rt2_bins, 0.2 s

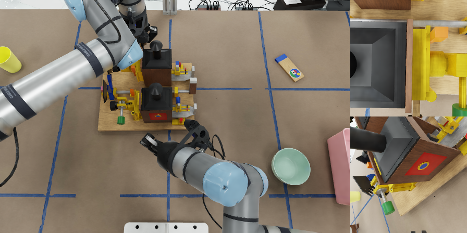R 343 62 154, 43 60 -67, -40 -54 -74, 11. L 702 96 127, 1 0 -100, -4 100 0, 8. Camera 187 -18 796, 35 -1 -94, 0 -100 1

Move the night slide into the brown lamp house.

0 126 117 101 133 123 97 252 121 128 128 128 128 128 255
